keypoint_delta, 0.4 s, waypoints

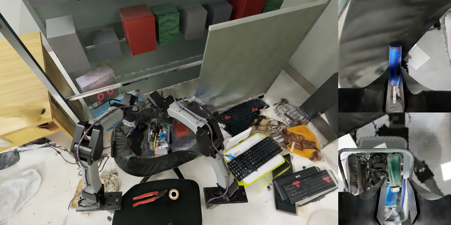R -14 899 528, 0 93 36, 100 0 0, 33. L -201 948 539, 17 93 32, 90 -1 -44, 13. Camera 1383, 1 83 56, 100 -1 0

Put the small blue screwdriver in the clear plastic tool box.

R501472500496502499508501499 L500496500487502505511501493
